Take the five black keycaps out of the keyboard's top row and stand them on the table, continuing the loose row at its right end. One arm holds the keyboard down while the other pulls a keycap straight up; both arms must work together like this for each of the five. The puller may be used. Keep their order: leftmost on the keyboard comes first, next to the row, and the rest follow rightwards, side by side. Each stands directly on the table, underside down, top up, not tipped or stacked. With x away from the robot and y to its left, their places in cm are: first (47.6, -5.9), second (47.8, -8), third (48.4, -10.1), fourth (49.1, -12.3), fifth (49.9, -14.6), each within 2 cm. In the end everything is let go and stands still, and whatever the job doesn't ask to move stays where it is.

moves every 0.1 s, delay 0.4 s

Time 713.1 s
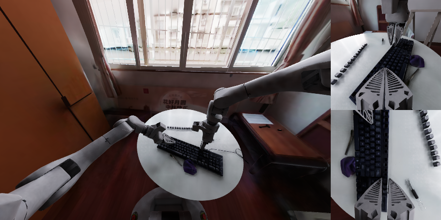C534 R564651348503600502546497589021e609517302 L516646356577563509510501401000e404576278 E500536

L497504499
L498504499
L497504499
L497504499
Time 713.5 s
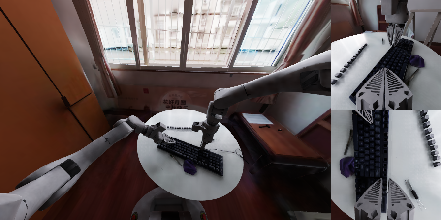C534 R564652349503600502546497589021e609517302 L516646356577563509510501401000e404576278 E500536

L498504499
R500501498500500500486 L498504500
R499500497500500500486 L497504500
R500500499500500500493 L497504499
R500500500500500500494 L498504499
R500498500500500500494 L497504499
R500497500 L497504499
R500493500 L498504499
R500490500 L498504499
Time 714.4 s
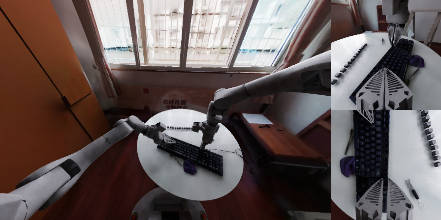C534 R563652348503600502546497589013e609517302 L516646356577563509510501401000e404576278 E500536

R500488500 L497504499
R500488499 L497504499
R503491507499499500490 L498504499
R506493516500497499490 L498504499
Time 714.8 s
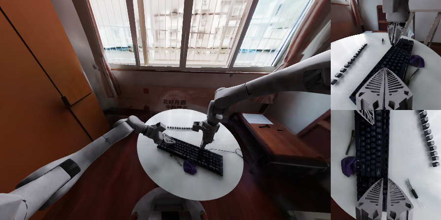C534 R563650348503600503545496589013e610516302 L516646356577563509510501401000e404576278 E500536

R512497536502493499490 L497504499
R515499550502490500490 L497504499
R514500555502489500490 L498504499
R512501554502489499490 L498505499
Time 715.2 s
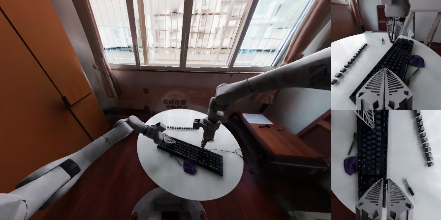C534 R564646351503600503544496590013e609514302 L516646356577563509510501401000e404576278 E500536

R510507553502489499490 L497505499
R509512553501488499490 L497504499
R507518545501490499490 L498504499
R503522539501491500490 L498504499
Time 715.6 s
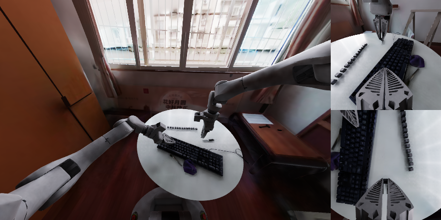C534 R570644372504600507531492595013e604514305 L516646356577563509510501401000e404576278 E500536

R499519526500494500490 L497505499
R498515514500496500490 L497505499
R496512505 L498504499
R496510500 L498504499
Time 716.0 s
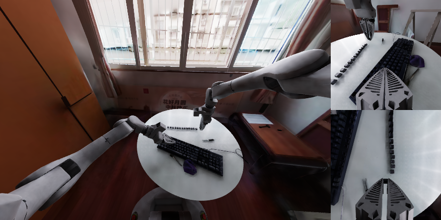C534 R574648393504599511516488598013e596523311 L516646356577563509510501401000e404576278 E500536

R496507498 L497505499
R497505499 L497505499
R497503500 L498504499
R496502500 L498504499
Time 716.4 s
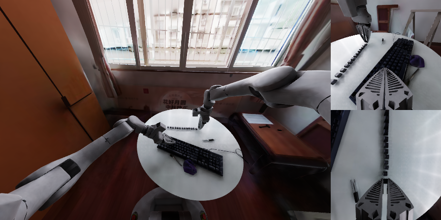C534 R574653399504599512511487599013e591531314 L516646356577563509510501401000e404576278 E500536

R496501501 L497505499
R497501501 L497505499
R497501500 L498504499
R497501499 L498504499
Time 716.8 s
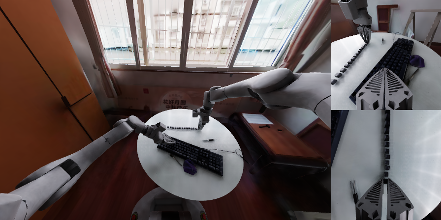C534 R574655399504599512511488599013e591532314 L516646356577563509510501401000e404576278 E500536

R498501499 L497505499
L497505499
L498504499
R499501499499500500514 L498504499
R499501500499500500507 L497504499
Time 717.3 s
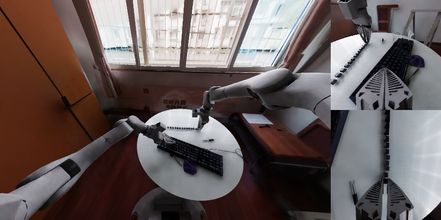C534 R574655399503599512511488599013e590533314 L516646356577563509510501401000e404576278 E500536

R499501500500500500505 L497504499
L498504499
R501499501 L498504499
R502499502 L497504499
R501498501 L497504499
R500496500 L498504499
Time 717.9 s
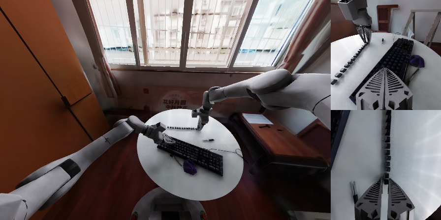C534 R573655398503599511511488599021e590533314 L516646356577563509510501401000e404576278 E500536

R500492500 L498504499
R501489500 L497504499
R500486489499502500500 L497504499
R500485479498504500500 L498504499
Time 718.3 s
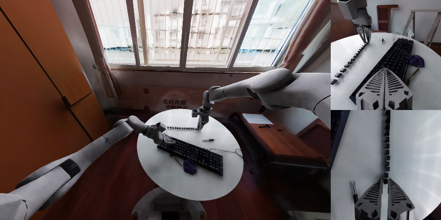C534 R573654399503599512511488599021e591532314 L516646356577563509510501401000e404576278 E500536

R498487463498508501500 L498504499
R496490449498511501500 L497504499
R496494441497512500500 L497504499
R496497442497512500500 L498504499
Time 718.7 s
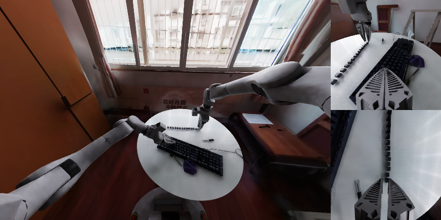C534 R572650396503599511512489599021e593527313 L516646356577563509510501401000e404576278 E500536

R496499442497511500500 L498504499
R495499442497511500500 L497504499
R493501449498510501500 L497505499
R495504455498509501500 L498505499
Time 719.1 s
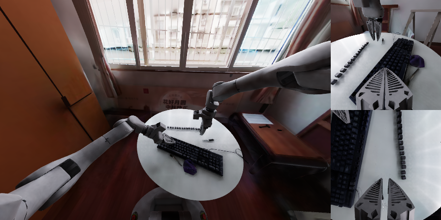C534 R570647376503600507527492596021e602517307 L516646356577563509510501401000e404576278 E500536

R496502467498506500500 L498504499
R497499478499503500500 L497504500
R498500491 L497504499
R500503499 L498504499
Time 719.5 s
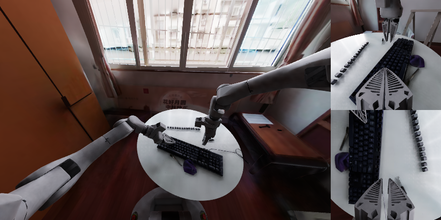C534 R569648354504600503542495591021e610514301 L516646356577563509510501401000e404576278 E500536

R501503501 L498504499
R500502500 L497504499
R499502499 L497504499
R498502499 L498504499
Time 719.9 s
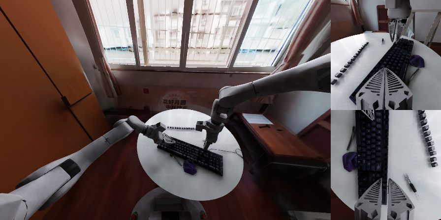C534 R568648347504600502546496589021e613515298 L516646356577563509510501401000e404576278 E500536

R499501499 L498504499
L497504499
L497504499
L498504499
R499502500 L498504499
R500503500 L497504499
R500503500 L497504499
R500503500 L498504499
R500504500 L498504499
R501504501 L497504499
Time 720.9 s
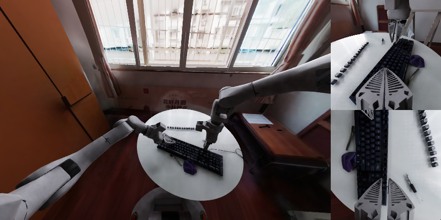C534 R568649347504600502546497589021e613515299 L516646356577563509510501401000e404576278 E500536

R501503501 L497504499
R501503501 L498504499
R501504502 L498504499
R501504502 L497504499
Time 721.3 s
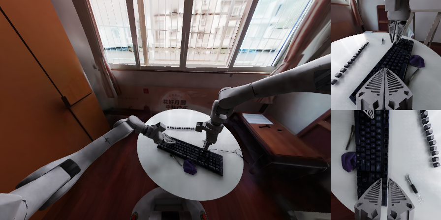C534 R568650346503600502546497589021e613516299 L516646356577563509510501401000e404576278 E500536

R501503501 L497504499
R501503501 L498504499
R501504501 L498504499
R501504501 L497504499
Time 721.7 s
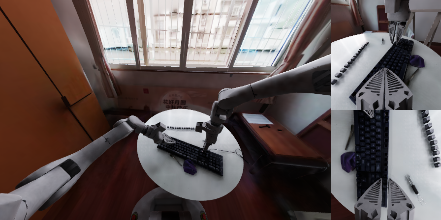C534 R568651346503600502546497589021e612517299 L516646356577563509510501401000e404576278 E500536

R501502502 L497504499
R501501502 L498504499
R501501502 L498504499
L497504499
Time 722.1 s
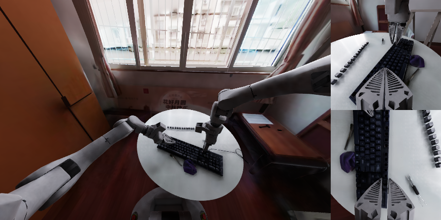C534 R568651346503600502546497589021e612517299 L516646356577563509510501401000e404576278 E500536

L497504499
L498504499
L498504499
L497504499
L497504499
L498504499
R499501498500500500486 L498504499
R499500497500500500486 L497504499
R500500499500500500493 L497504499
R500500499500501500493 L498504499
R500498499500501500494 L498504499
